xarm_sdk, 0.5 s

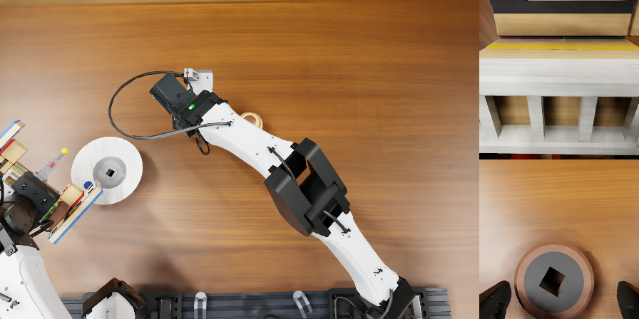R 437 111 24, 49 -2 -87, -3 -100 1, 75. L 191 404 195, 40 30 -86, 74 -66 11, 63. Camera 33 30 903, 31 0 -95, -2 -100 0
right.set_servo_cartesian([436.6, 111.5, 24.0, 179.4, -29.4, -1.4])
right.set_gripper_position(662)
left.set_servo_cartesian([191.1, 404.4, 195.3, 172.6, -29.3, 51.7])
left.set_gripper_position(560)

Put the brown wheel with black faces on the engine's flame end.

right.set_servo_cartesian([445.0, 116.1, 18.9, 180.2, -29.9, -1.2])
right.set_gripper_position(654)
left.set_gripper_position(466)
